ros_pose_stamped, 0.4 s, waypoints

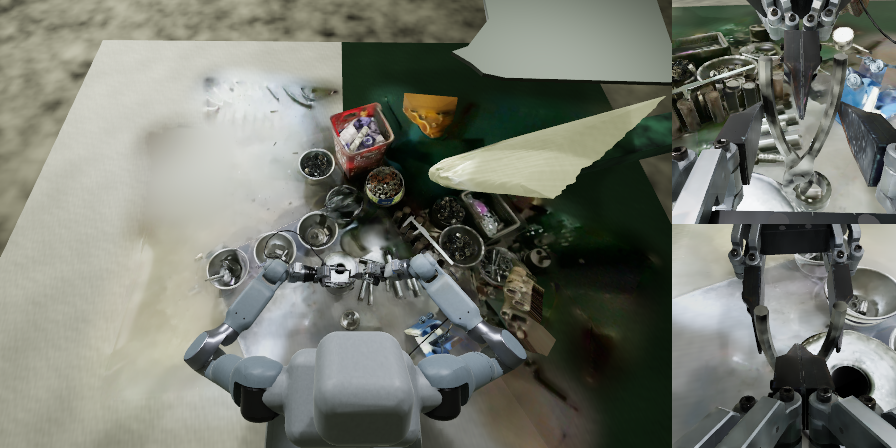R 372 -35 346, 2 85 -53, 100 -1 2, 0. L 372 -24 349, 0 -96 -27, -100 0 -2, 48. Camera 60 46 1557, 41 -1 -91, -1 -100 1
right_pose: {position: {x: 0.3715, y: -0.0350, z: 0.3461}, orientation: {x: -0.618, y: -0.621, z: -0.349, w: 0.334}}
right_gripper: {position: 0.0000}
left_pose: {position: {x: 0.3721, y: -0.0236, z: 0.3494}, orientation: {x: 0.560, y: -0.568, z: 0.431, w: 0.423}}
left_gripper: {position: 0.0480}

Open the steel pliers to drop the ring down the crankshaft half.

right_pose: {position: {x: 0.2983, y: -0.0270, z: 0.2955}, orientation: {x: -0.619, y: -0.618, z: -0.348, w: 0.338}}
left_pose: {position: {x: 0.2993, y: -0.0201, z: 0.3001}, orientation: {x: 0.557, y: -0.568, z: 0.431, w: 0.427}}
left_gripper: {position: 0.0123}
